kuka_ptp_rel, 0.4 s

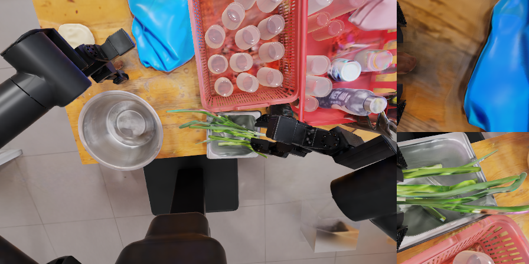R joints -60 -94 60 -140 -60 59 50, 242 -259 154, -15 46 -88, 88 -34 -32, 35. L joints 78 158 54 -81 84 57 -17, 475 168 18, -1 0 -100, -90 -44 1, 47. Camera 451 -108 738, -31 4 -95, -9 -100 -1

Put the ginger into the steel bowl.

R: PTP_REL {A1 0.50, A2 0.59, A3 0.79, A4 0.00, A5 -0.38, A6 -0.18, A7 -1.65}
R: GRIP(30.3)
L: PTP_REL {A1 -0.04, A2 0.03, A3 -0.02, A4 0.03, A5 0.09, A6 0.08, A7 -0.05}
L: GRIP(2.7)
